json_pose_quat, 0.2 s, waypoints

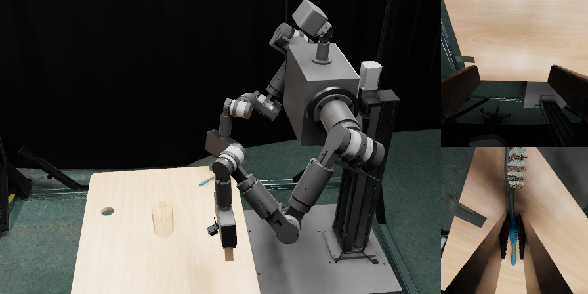R 328 -143 14, 11 8 -99, -61 79 0, 10. L 367 417 150, -5 0 -100, 4 -100 0, 86. Camera 508 1559 1309, -9 -82 -56, -99 11 0
{"right": {"position": [0.328, -0.143, 0.014], "rotation": [0.063, -0.324, 0.944, 0.021], "gripper": 0.010}, "left": {"position": [0.367, 0.417, 0.150], "rotation": [0.001, -1.000, -0.018, 0.025], "gripper": 0.086}}

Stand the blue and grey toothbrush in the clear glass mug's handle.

{"right": {"position": [0.328, -0.143, 0.026], "rotation": [0.065, -0.324, 0.944, 0.019], "gripper": 0.000}, "left": {"rotation": [-0.001, -1.000, -0.017, 0.023]}}
